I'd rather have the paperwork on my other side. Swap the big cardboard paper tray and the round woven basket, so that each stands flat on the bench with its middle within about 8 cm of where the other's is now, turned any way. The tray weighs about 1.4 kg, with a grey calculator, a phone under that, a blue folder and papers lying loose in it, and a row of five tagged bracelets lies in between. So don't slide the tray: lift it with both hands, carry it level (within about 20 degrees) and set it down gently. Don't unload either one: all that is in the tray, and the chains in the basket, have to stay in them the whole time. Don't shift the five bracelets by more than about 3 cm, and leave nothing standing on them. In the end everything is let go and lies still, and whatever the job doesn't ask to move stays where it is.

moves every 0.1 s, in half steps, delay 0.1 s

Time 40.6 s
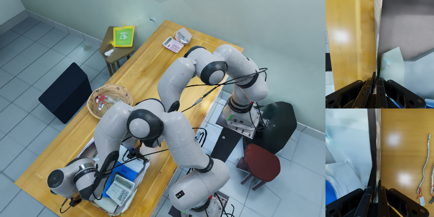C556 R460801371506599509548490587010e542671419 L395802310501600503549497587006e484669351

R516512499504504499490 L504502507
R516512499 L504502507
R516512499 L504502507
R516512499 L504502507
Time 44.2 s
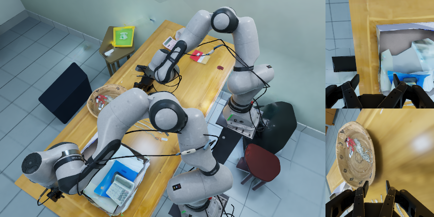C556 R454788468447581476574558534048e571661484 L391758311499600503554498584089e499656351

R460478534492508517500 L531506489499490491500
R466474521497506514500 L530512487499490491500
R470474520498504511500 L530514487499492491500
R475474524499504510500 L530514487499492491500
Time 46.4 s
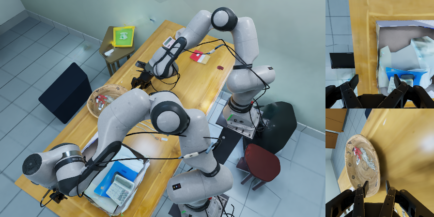C556 R449785471440576475570565529048e572667491 L395759310502600504551496586089e501654348

R466554485
R452570482
R447576482
R444574485
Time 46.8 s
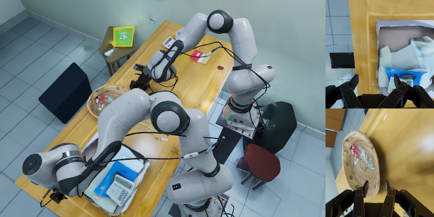C556 R445792468441577474570564530048e567672491 L395759309502600503550496586089e500654348

R450564490
R458554495
R469538501
R479526505
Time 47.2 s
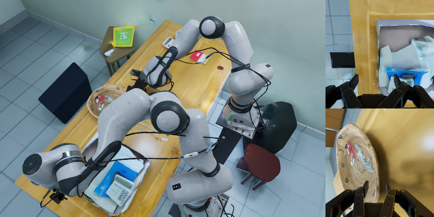C556 R439799465441576474570565530048e560678490 L395759309502600503550496586089e500654349

R487518506501500502460
R493514507501500502460
R494512506501500502460
R497512507500500500464
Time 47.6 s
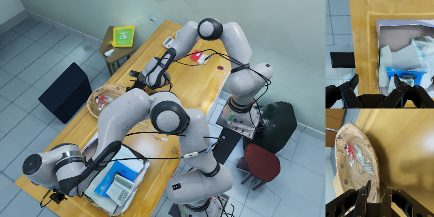C556 R437800466440576474570565530026e559680490 L395759309502600503550496586089e500654349

R499512506500500500473
R499510506500500500483
R498508504500500500492
R499508503500500500492
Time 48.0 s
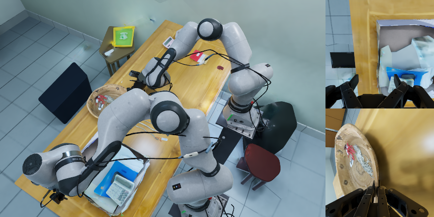C556 R437801466440576474570565530008e559681491 L395759309502600503550496586089e500654349

R501484502500500500492
R501460502
R501440502
R503420501
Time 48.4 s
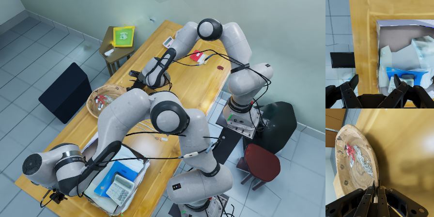C556 R436800467440576475569565530007e559680490 L395759309502600503550496586089e500654349

R505426497
R510434493
R514448493
R518458490497500495493
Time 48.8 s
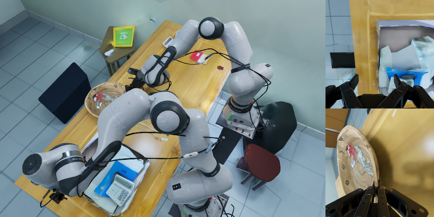C556 R435795467439575475568566532007e560678489 L395759309502600503550496586089e500654349

R518464490497500495493
R516464492497502495493
R514464495
R511470498
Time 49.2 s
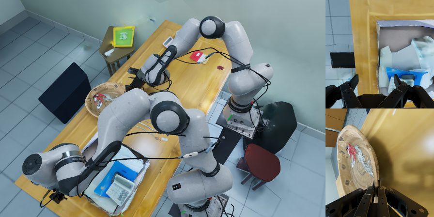C556 R436793466440576474569565530007e561675489 L395759309502600503550496586089e500654349

R507482500
R503492501
hold
R496504501
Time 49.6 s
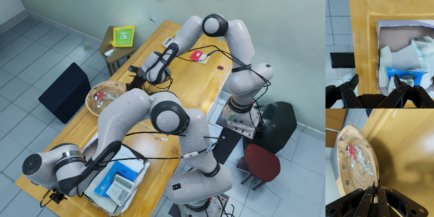C556 R438790466441577475570564530007e562672487 L395759309502600503550496586089e500654349

R494506502
R494504502
R494504502
R494504502
R493504500
R493504500
R493504500
R507500507
R522494514
R553484529
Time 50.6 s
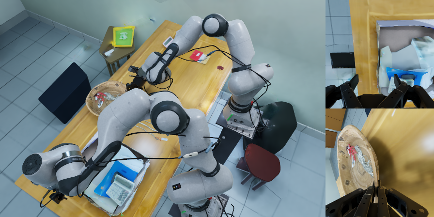C556 R438790467441577475571564529007e564672489 L395759309502600503551496586089e500654349

R586474538
R627472552
R655470562
R677476566506496501493
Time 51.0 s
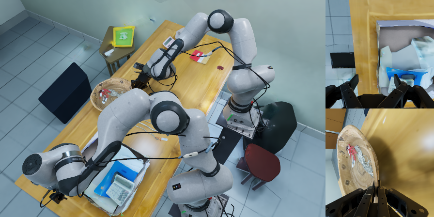C556 R450788475440575473570566527007e576670495 L395759309502600503551496586089e500654349

R685484563507494500493
R689490558506494498493
R686494554506494498493
R682494549506494498493
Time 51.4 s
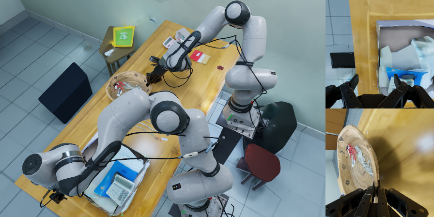C556 R476787487439575474570566526007e600667501 L395759309502600503551496586089e500654349

R678494549506492498493
R675494549506492498493
R673494550505492497493
R672494551503494498493
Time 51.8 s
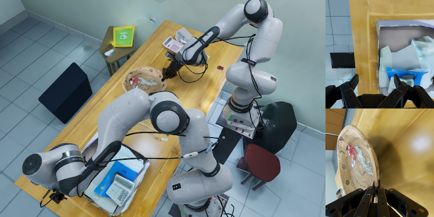C556 R501787498439575475570566527007e624665498 L395759309502600503551496586089e500654349

R670494552504494499493
R667494551504494499493e629478413
R664494551504494499493e615480406
R646512541504494499493
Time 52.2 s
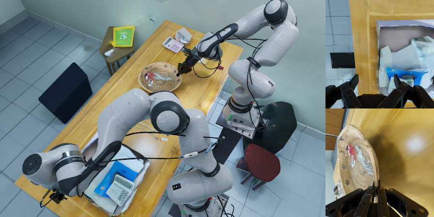C556 R527787509439575475570566527007e645664489 L395759309502600503551496586089e500654349

R630532535503494498493
R589550517503492498493
R558564507502492499493
R525558498502492499493
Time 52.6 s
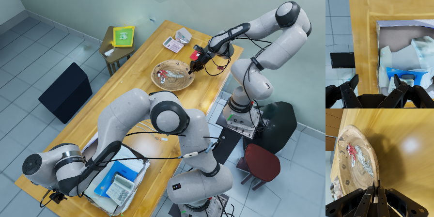C556 R545793515440576476571565528007e654665482 L395759309502600503551496586089e500654349

R502550496501492502493
R487542495501492502493
R483538497502494503493
R484528498502496503493
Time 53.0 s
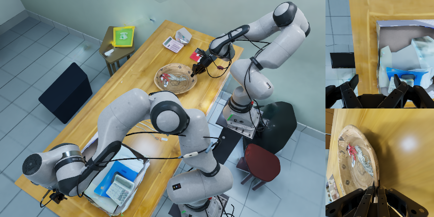C556 R547799515441577474571564528007e654667485 L395759309502600503551496586089e500654349

R488520496
R491516497
R492512496
R492512496
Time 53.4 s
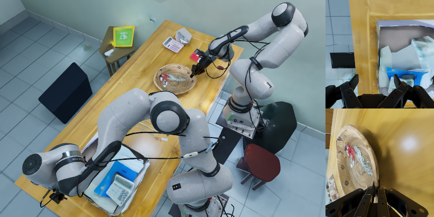C556 R546800515440576474571565528007e654669487 L395759309502600503551496586089e500654349

R492512496
R492510496
R494508494
R497506495
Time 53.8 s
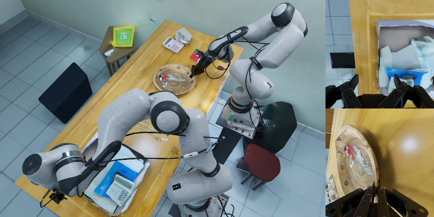C556 R545801515440576474570565529007e654670488 L395759309502600503551496586089e500654349

R501504497
R503502498
R503502498
R503502498
R503502498
R503502498
R503502498
R503502498
R503502498
R503502498
R502500499502500499540
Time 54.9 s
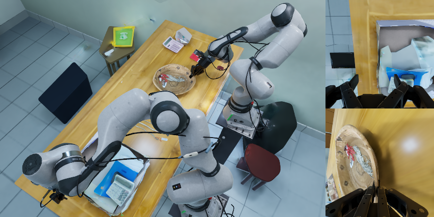C556 R545801515440576474569565530007e654670488 L395759309502600503551496586089e500654349

R503500501502500499540
R503498501502500499540
R504494502500502500532
R514480510500502500523
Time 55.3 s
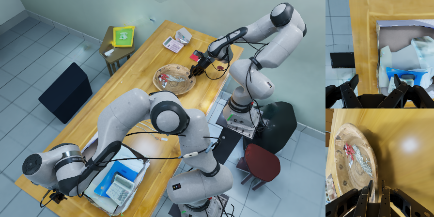C556 R545802515441576474569565531036e654670489 L395759309502600503551496586089e500654349

R523468513500502500514
R543440521500502500505
R564416527
R576384524496500498514
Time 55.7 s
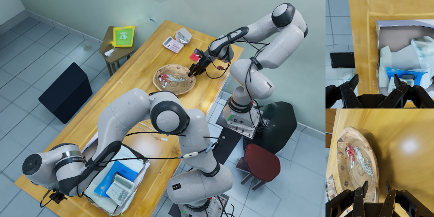C556 R546797518439575476569566531050e656669484 L395759309502600503551496586089e500654349

R583364519497500495514
R570356508497500495529
R555358496494502494520
R540386488494502494525
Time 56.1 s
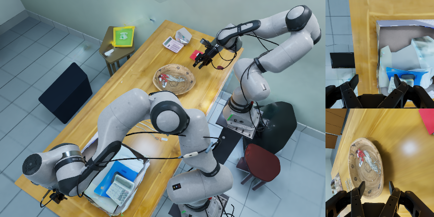C556 R555778522439575476568566532071e663663469 L395759309502600503551496586089e500654349

R528410484494502494518
R520444484492500496509
R514466486493500497500
R514480488493502497500
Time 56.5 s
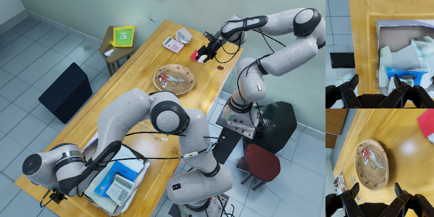C556 R557769522440576476569565533089e664659460 L395759309502600503551496586089e500654349

R512482489493502497500
R513482491493502497500
R514482493494502499500
R514486495
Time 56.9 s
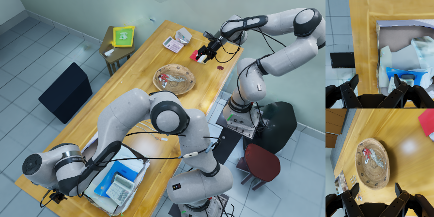C556 R557768521440576475569565531089e664658459 L395759309502600503551496586089e500654349

R511492498e487482487
R506496498e488486493
hold
hold
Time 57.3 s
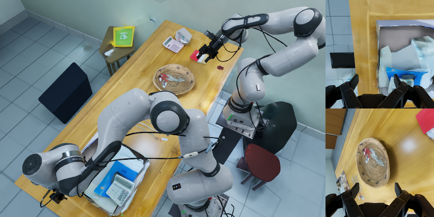C556 R559766520440576475570565530089e663656457 L395759309502600503551496586089e500654349

hold
hold
hold
hold
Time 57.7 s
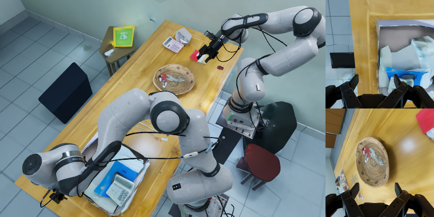C556 R559767520441576474570564531089e662655457 L395759309502600503551496586089e500654349

hold
hold
hold
hold
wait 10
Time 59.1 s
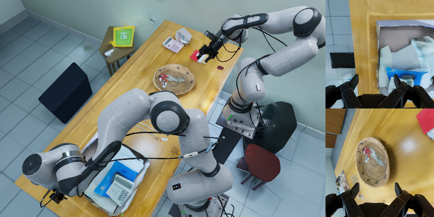C556 R559767520440576474570565531089e662656457 L395759309502600503551496586089e500654349

done
